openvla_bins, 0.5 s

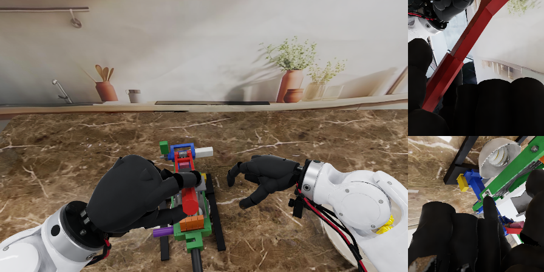R 82 132 539, -81 58 9, 31 55 -77, 47, tips -7 -117 205, 7 -175 197, -25 -133 94, -8 -135 88, 8 -125 80. L -21 93 373, 90 27 35, 30 -96 -1, 28, tips -10 130 200, 1 163 191, -23 131 94, -13 128 84, 4 124 76. Camera 625, 0 -69 -73

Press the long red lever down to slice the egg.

128 128 128 128 128 128 126 128 128 128 128 128 128 128 128 128 128 128 128 128 128 128 125 97 123 89 141 117 70 128 128 128 128 128 128 128 128 128 128 128 128 128 128 128
